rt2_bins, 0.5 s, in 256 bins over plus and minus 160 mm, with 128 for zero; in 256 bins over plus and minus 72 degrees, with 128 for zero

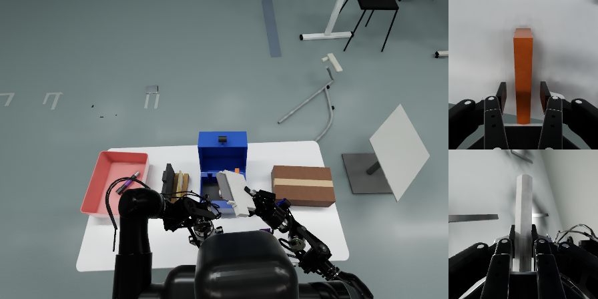R 329 -71 327, 51 72 48, -25 65 -72, 19. L 214 76 45, -16 -4 -99, 26 -97 0, 44. Camera 32 2 1157, 49 -1 -87, -3 -100 -1

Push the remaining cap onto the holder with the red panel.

0 128 128 128 128 128 128 255 125 127 114 128 128 128 139
